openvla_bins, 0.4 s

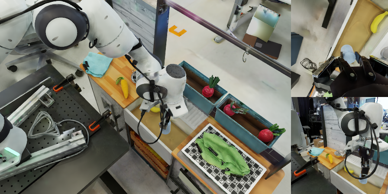R 90 118 1101, -4 61 79, 33 -74 58, 39. Camera 1044, -1 -56 -83

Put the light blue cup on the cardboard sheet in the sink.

148 160 145 126 146 154 0
